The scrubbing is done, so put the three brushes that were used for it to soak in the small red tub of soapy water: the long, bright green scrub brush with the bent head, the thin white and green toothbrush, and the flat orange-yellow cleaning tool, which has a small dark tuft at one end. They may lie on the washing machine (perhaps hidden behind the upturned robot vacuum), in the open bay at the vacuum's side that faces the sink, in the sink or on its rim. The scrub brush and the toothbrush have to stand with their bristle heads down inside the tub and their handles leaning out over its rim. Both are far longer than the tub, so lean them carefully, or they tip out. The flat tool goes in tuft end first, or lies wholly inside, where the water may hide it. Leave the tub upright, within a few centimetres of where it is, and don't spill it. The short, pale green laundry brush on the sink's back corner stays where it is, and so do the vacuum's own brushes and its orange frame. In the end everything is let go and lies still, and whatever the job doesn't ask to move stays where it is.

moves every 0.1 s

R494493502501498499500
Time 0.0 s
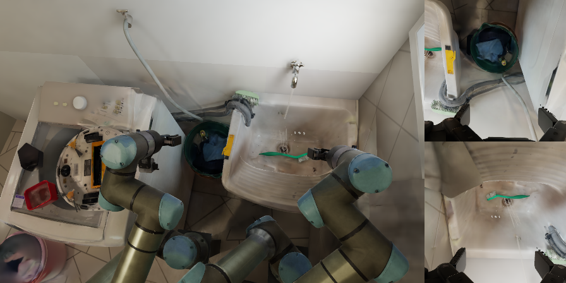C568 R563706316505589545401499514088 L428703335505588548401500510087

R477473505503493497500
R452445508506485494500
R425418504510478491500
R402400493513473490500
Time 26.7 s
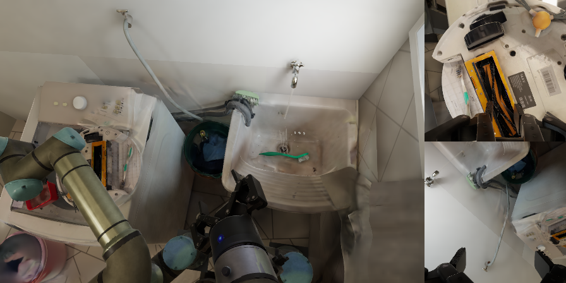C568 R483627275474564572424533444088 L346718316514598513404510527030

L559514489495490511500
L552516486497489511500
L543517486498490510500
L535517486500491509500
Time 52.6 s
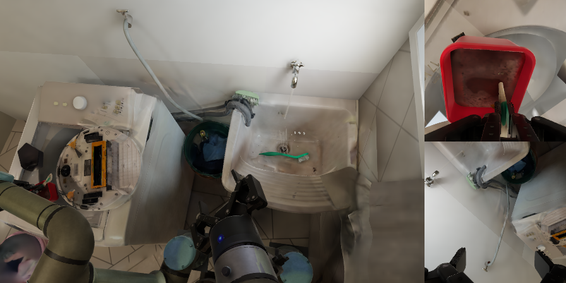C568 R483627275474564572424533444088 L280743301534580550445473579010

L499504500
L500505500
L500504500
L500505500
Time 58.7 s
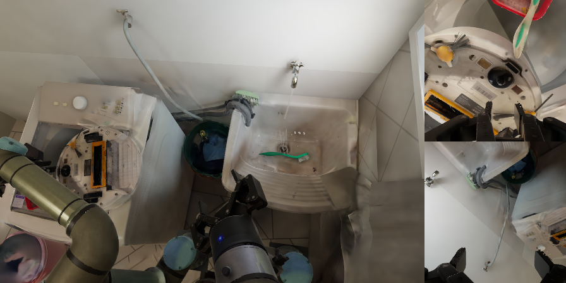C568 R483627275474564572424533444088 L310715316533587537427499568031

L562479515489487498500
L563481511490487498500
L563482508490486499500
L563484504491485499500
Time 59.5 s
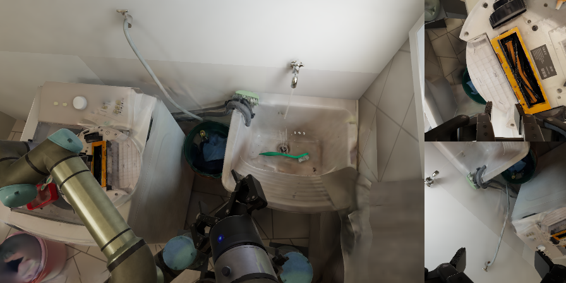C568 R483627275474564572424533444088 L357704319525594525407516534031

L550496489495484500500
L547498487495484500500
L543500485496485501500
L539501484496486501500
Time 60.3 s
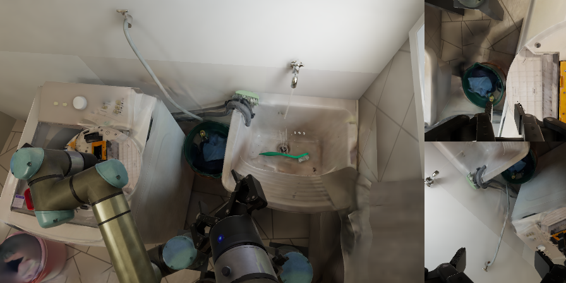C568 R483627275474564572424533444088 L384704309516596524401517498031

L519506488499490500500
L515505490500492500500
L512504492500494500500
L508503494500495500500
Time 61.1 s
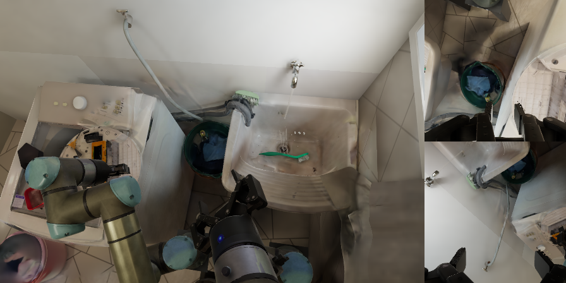C568 R483627275474564572424533444088 L390706305513596525402517486031

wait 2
L501501501
L502502505500499499500
L504504511499498499500
L506507518498497499500
L510510524498496499500
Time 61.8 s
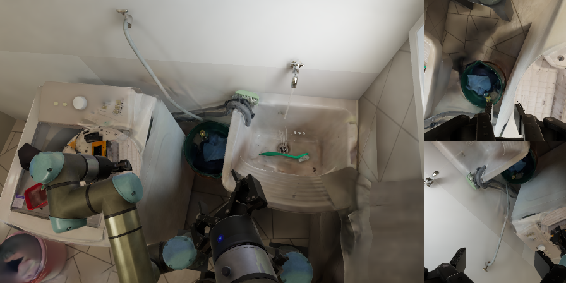C568 R483627275474564572424533444088 L392708310513596524403517483031

L513512529498495498500
L518514533497494498500
L522517538496494498500
L527520541496493498500
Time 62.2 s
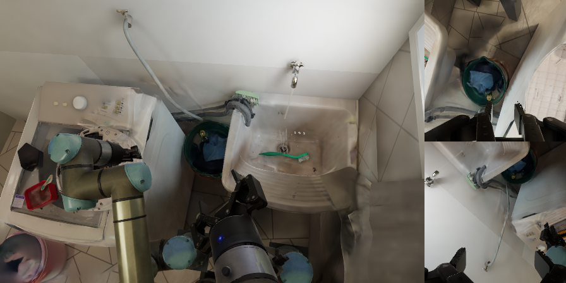C568 R483627275474564572424533444088 L398713322514597521405519476031

L532522543496492498500
L538524544496491498500
L545526545496490499500
L551529544496490499500
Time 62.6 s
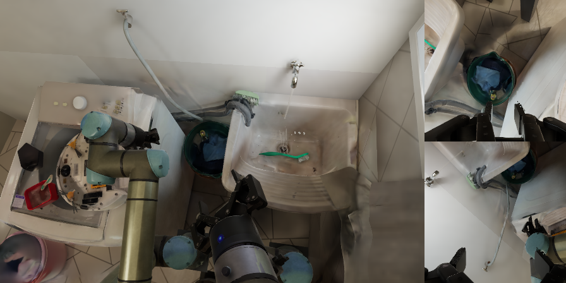C568 R483627275474564572424533444088 L410720336514597518408520466031

L557531542495489499500
L562533539495489499500
L568534535496489499500
L573536530497489499500
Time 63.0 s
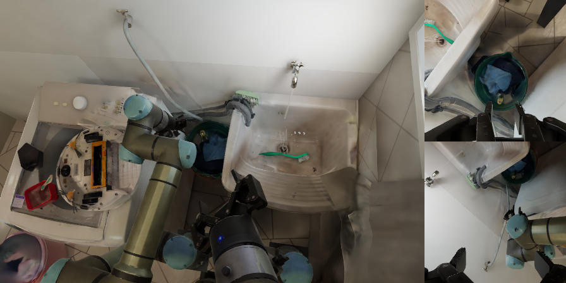C568 R483627275474564572424533444088 L431731350513598515414518452031

L577537525497489499500
L580539520496488500500
L582539513497488500500
L583540506497488500500
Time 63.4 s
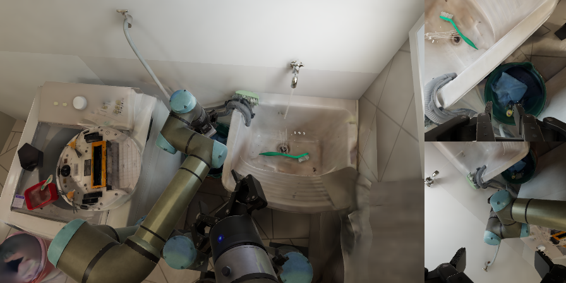C568 R483627275474564572424533444088 L460745358511599513422516440031

L583540499498489500500
L581540494498489500500
L579540488499489500500
L576539483499489499500
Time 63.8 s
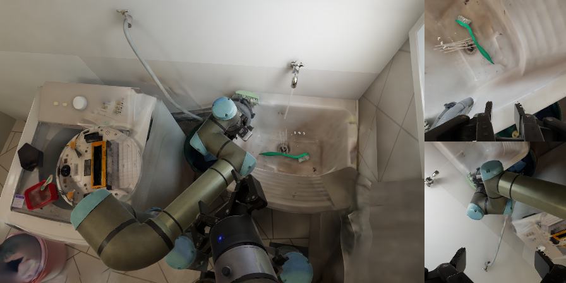C568 R483627275474564572424533444088 L493760356510599512433515428031

L572538478499490499500
L567536475499490499500
L562534473500491500500
L556532471500491500500
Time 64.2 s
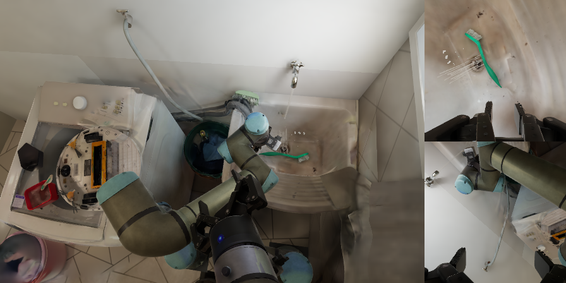C568 R483627275474564572424533444088 L514771349509599512441515421031

L550529471500493500500
L543526472500493499500
L537523475500494499500
L530520477500495499500
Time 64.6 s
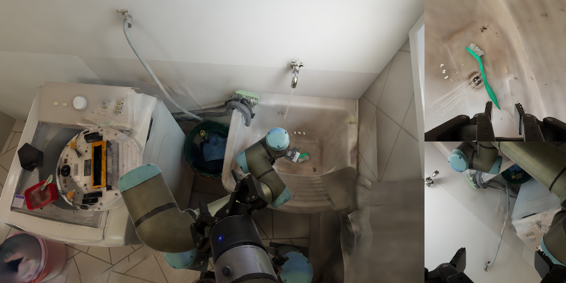C568 R483627275474564572424533444088 L532782338509599514449516415031

L524516481500496500500
L517512486
L510507492
L505503496
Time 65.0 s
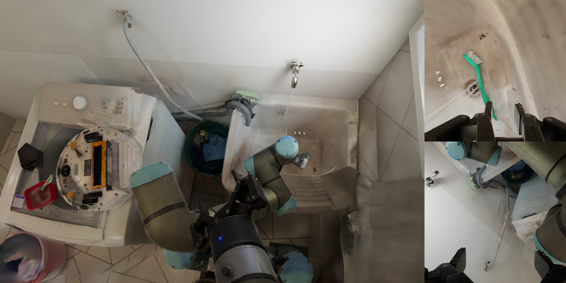C568 R483627275474564572424533444088 L538785333508599514451516414031

L501501499
hold
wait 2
L502505503499498500500
L507516513496496502500
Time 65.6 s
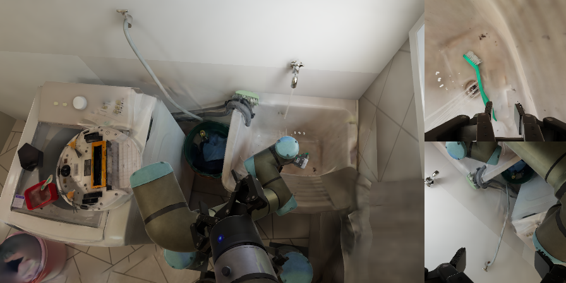C568 R483627275474564572424533444087 L538787334508599513452515413031

L514533526493492504500
L518551539490489506500
L517567546488486507500
L512578549486484508500
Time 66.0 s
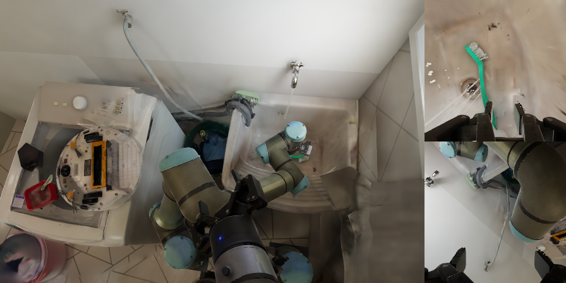C568 R483627275474564572424533444087 L543802345501600504462504408031

L505584547486484508500
L499581542487485507500
L495569533489488505500
L495546521493492503500
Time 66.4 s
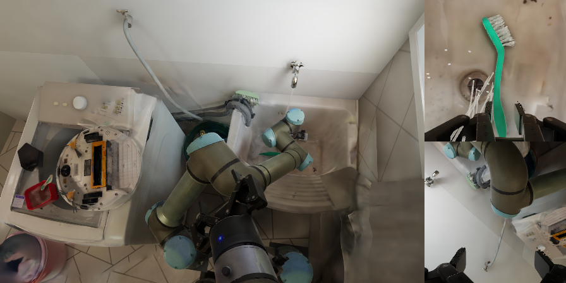C568 R483627275474564572424533444087 L544830360493599487480486403031

L497522509497496502500
L499505502
hold
hold
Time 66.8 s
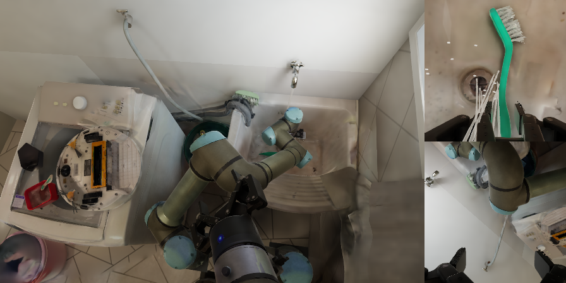C568 R483627275474564572424533444087 L543835363492598484484483403031

hold
L501505499
L501510498
L501514498500500499500
L500513497
L500509498
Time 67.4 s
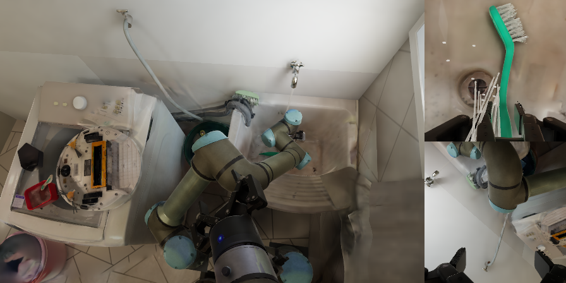C568 R483627275474564572424533444087 L543839362493598484484483403031

L500508499
L500508499
L501509498
L501508498
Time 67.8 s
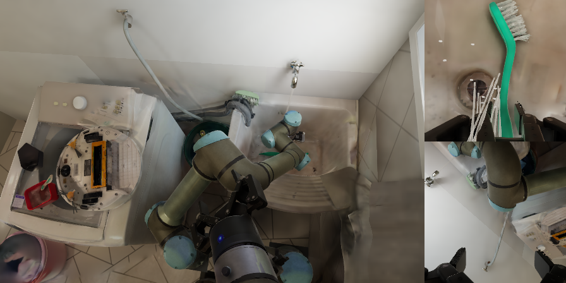C568 R483627275474564572424533444087 L543842362493598484484483403031

L500508498499500499500
L500507499
L500506499
L499506499
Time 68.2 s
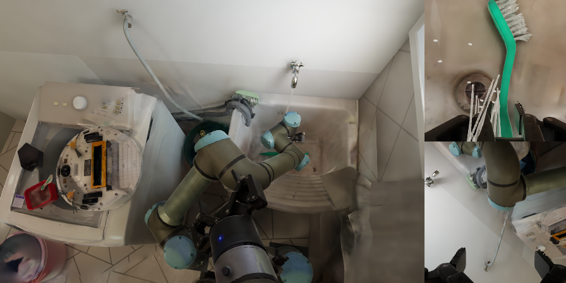C568 R483627275474564572424533444087 L544844361494598483484482403031

L499505499
L499505499
L500505499
L500505499
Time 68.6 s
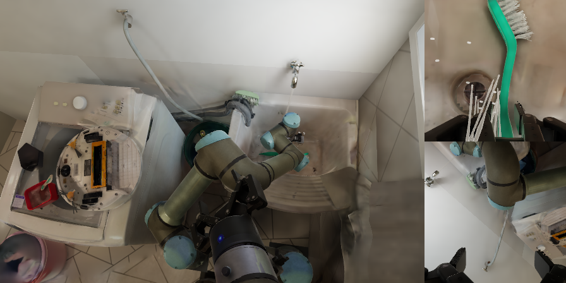C568 R483627275474564572424533444087 L543846361494598483484482403031

L500503499
L500503499
L500503499
L500504499
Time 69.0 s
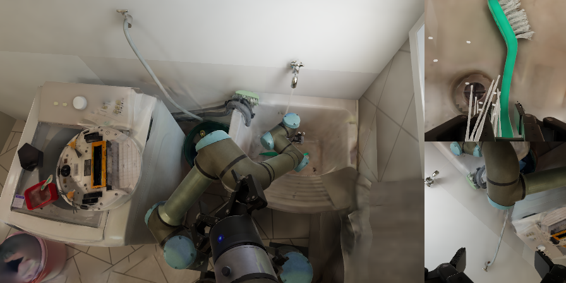C568 R483627275474564572424533444087 L543847361494598483484482403031

L500503499
L500504499
L500504499
L500504499
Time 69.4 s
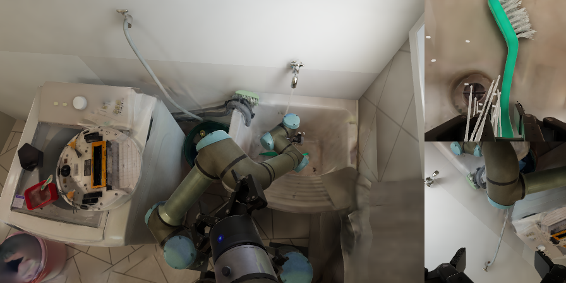C568 R483627275474564572424533444087 L543848361494598483484483403031

L500503499
L500503499
L500503499
L500503499
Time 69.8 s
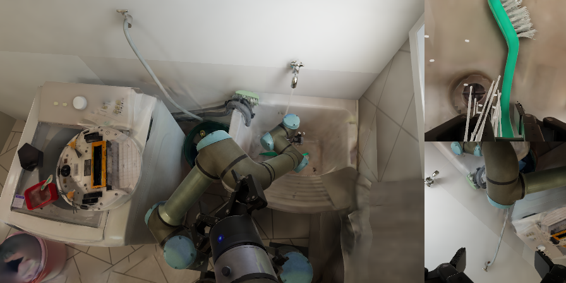C568 R483627275474564572424533444087 L543848361494598483484483403031

L500502499
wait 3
L500501499
L500502499
L500502499500500500468
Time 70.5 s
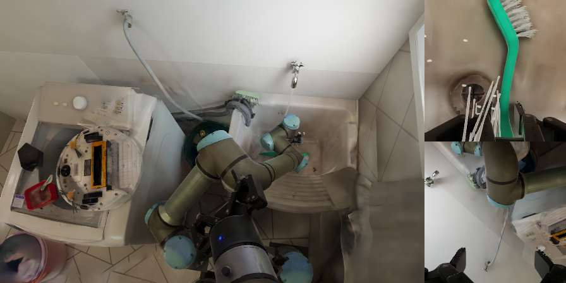C568 R483627275474564572424533444087 L543849360494598483484482403031

L500501500500500500468
L500500500500500500470
L499500500500500500484
L499500500500500500486
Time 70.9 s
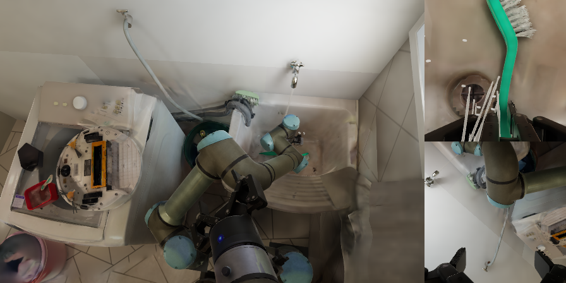C568 R483627275474564572424533444087 L543849360494598483484482403013

L500500500500500500486
L500500500500500500486
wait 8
L500494501
L500488502
L501483503
L502481504
L502484504
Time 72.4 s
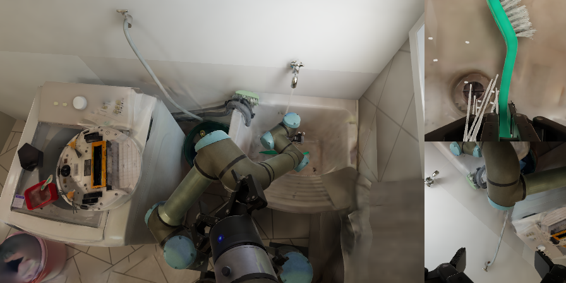C568 R483627275474564572424533444087 L543844361494598483484482403013

L502483504
L502483503
L502480503
L501487502
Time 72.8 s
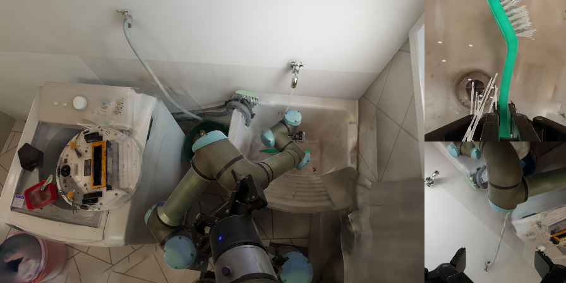C568 R483627275474564572424533444087 L543839361494598483484482403013

L501493502
L501498501
L501498501
L501498501
L501498501
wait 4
L500494499501501501490
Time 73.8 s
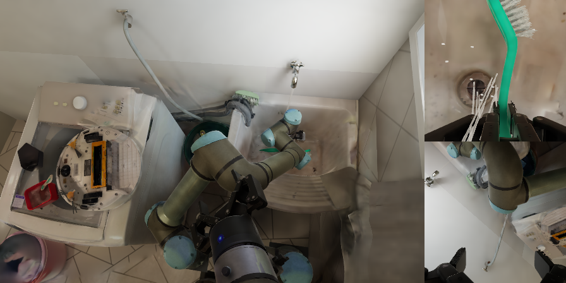C568 R483627275474564572424533444087 L544838362494598483484483403013

L500477493503502502490
L498454485507503503490
L495432475510504504490
L490417469513505505490
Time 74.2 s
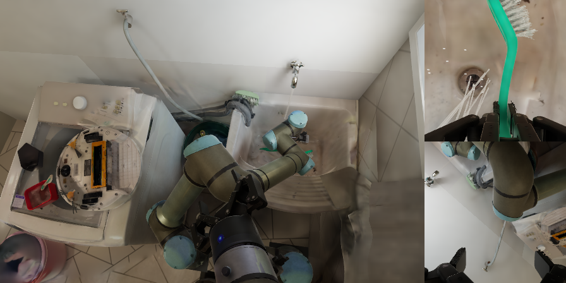C568 R483627275474564572424533444087 L543820356490599493480491402013

L484408463515506505490
L476406460517506504490
L469409460518505503490
L464418462517505502490
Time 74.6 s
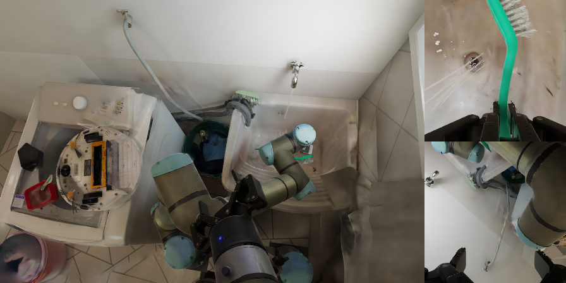C568 R483627275474564572424533444087 L536791344485598512474508404013

L463430467516505502490
L465445473514504501490
L471459480511503500490
L481477488506502500490
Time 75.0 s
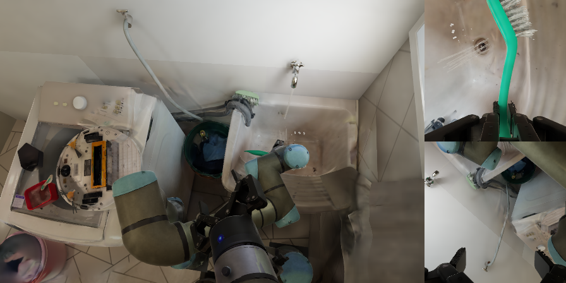C568 R483627275474564572424533444087 L523768333486594531469526408013

L491491494
L498499498
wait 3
L497500502
L490497508
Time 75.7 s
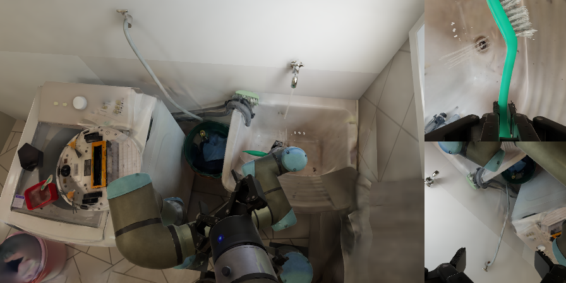C568 R483627275474564572424533444087 L521766333485594532468526409013

L478492519499499501490
L465486529
L452481537497499501490
L439477542497499501490
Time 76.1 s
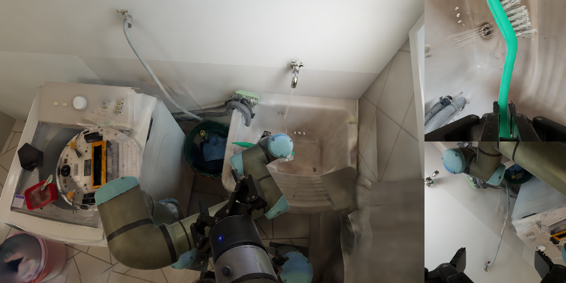C568 R483627275474564572424533444087 L508761343484594530469524408013

L426473545496499501490
L413469545497499501490
L401466542497499501490
L391464535497499502490
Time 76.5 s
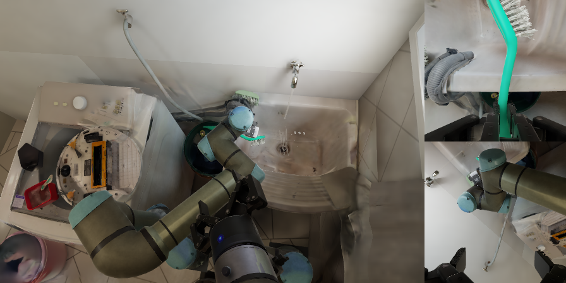C568 R483627275474564572424533444087 L476750359482595526470520407013

L381461527497499502490
L375459516
L369458504498499501490
L368458489
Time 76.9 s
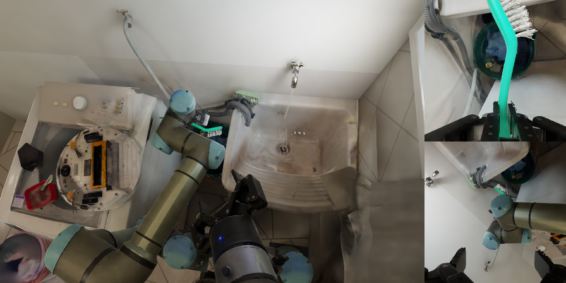C568 R483627275474564572424533444087 L437737364481595524470517406013

L369458475498499502490
L373458461499499502490
L380459450499499503490
L389460439499499503490
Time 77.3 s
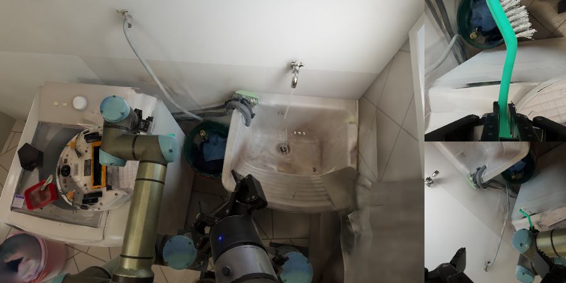C568 R483627275474564572424533444087 L386720349477595521471514405013

L400462430499499504490
L413464424499499504490
L426466422499499504490
L438469423499500504490
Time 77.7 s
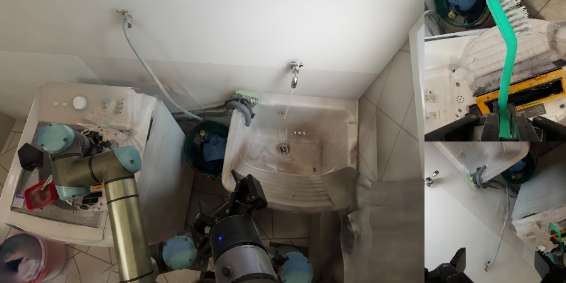C568 R483627275474564572424533444087 L355707322472594520471512405013

L450472426499500504490
L461476432499500504490
L472480441499499503490
L480484452
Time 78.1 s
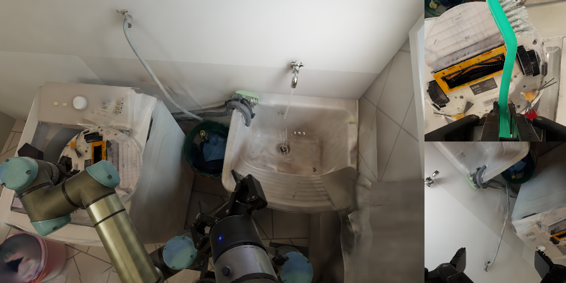C568 R483627275474564572424533444087 L343700300468593519471509405013

L487489464499500502490
L492493478
L497497490
L499500497
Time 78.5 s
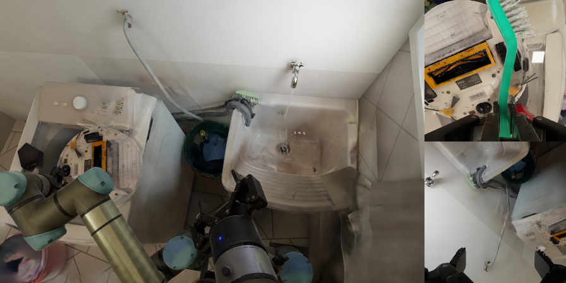C568 R483627275474564572424533444087 L339697291466592518471508405013

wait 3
L494500503
L479500511
L456501521500499500490
L432505529
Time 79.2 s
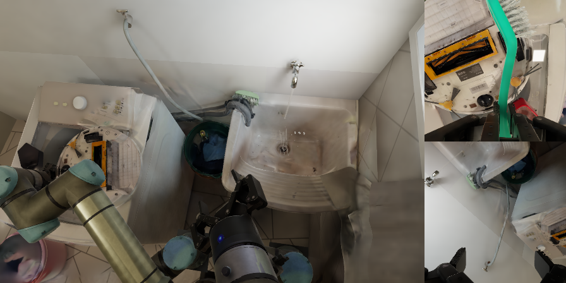C568 R483627275474564572424533444087 L333696294467593518471508405013

L411513530499499501490
L393523527
L382535518499499502490
L378544507
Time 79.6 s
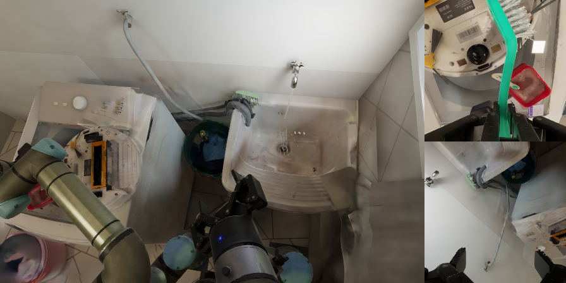C568 R483627275474564572424533444087 L292705304465592517472507404013

L384552495499498502490
L398552486
L420546483
L449531486
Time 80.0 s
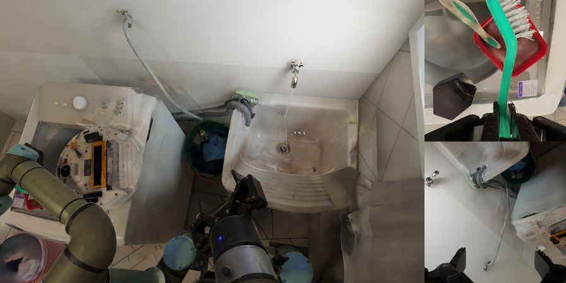C568 R483627275474564572424533444087 L257722299463592515474506404013

L477515494
L494505498
hold
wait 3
L499507500500500501490
